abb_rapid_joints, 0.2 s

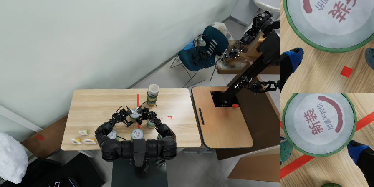R joints 31 15 -47 59 24 28 -32, 356 -6 78, 34 54 -77, 85 -53 0, 82. L joints -40 -26 68 52 -36 -30 21, 348 69 48, 28 -50 -82, -88 -48 0, 95. Camera -153 18 1322, 51 -3 -86, -3 -100 2
T_ROB_R: MoveAbsJ [31.4,15.2,-46.7,58.9,24.3,28.4,-32.3], vmax, fine, tool0;
T_ROB_R: g_MoveTo 81.8;
T_ROB_L: MoveAbsJ [-39.9,-26.2,67.8,52.3,-36.2,-30.0,21.0], vmax, fine, tool0;
T_ROB_L: g_MoveTo 94.6;

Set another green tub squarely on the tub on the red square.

T_ROB_R: MoveAbsJ [38.1,14.7,-50.0,49.3,22.2,39.8,-25.2], vmax, fine, tool0;
T_ROB_R: g_MoveTo 66.0;
T_ROB_L: MoveAbsJ [-42.6,-14.6,69.9,35.2,-32.4,-31.1,14.5], vmax, fine, tool0;
